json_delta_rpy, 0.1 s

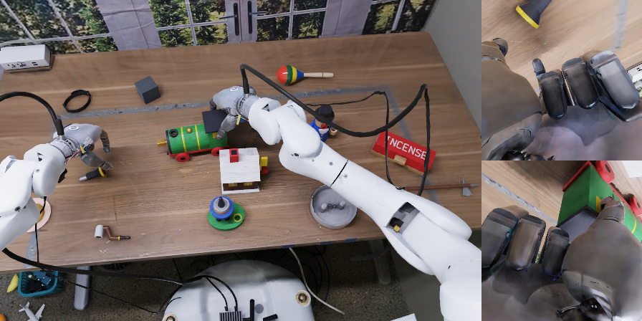R 607 -31 95, 1 18 -98, -100 1 -1, 56, tips -52 -137 228, -49 -208 229, -17 -148 123, 4 -150 118, 19 -160 112. L 580 276 65, 0 1 -100, 99 17 0, 39, tips -71 135 224, -71 185 225, -34 144 125, -13 145 122, 3 153 113. Camera 44 12 879, 50 -9 -86, -17 -98 0

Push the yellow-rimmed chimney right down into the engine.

{"right": {"grip": 0.14}, "left": {"position": {"x": -2.6, "y": 9.4, "z": -1.8}, "rotation": {"roll": 1.9, "pitch": 0.6, "yaw": 0.0}, "grip": 0.43}}
